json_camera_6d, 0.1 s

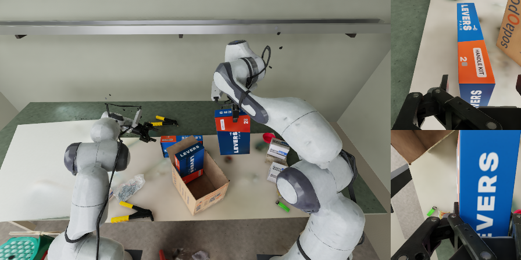R 191 -64 881, 12 74 66, 11 -67 73, 53. L -253 38 1208, 87 34 35, 0 72 -70, 88. Camera 1083, -1 -70 -71
{"right": {"position": [0.191, -0.064, 0.881], "rotation": [-0.987, 0.014, 0.163, 0.111, -0.674, 0.731], "gripper": 0.053}, "left": {"position": [-0.253, 0.038, 1.208], "rotation": [0.485, -0.612, -0.625, 0.003, 0.716, -0.698], "gripper": 0.088}}

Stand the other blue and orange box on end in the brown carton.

{"right": {"position": [0.176, -0.034, 0.793], "rotation": [-0.976, 0.211, 0.055, -0.111, -0.697, 0.709], "gripper": 0.013}, "left": {"position": [-0.255, 0.050, 1.213], "rotation": [0.461, -0.648, -0.606, 0.039, 0.698, -0.715], "gripper": 0.088}}
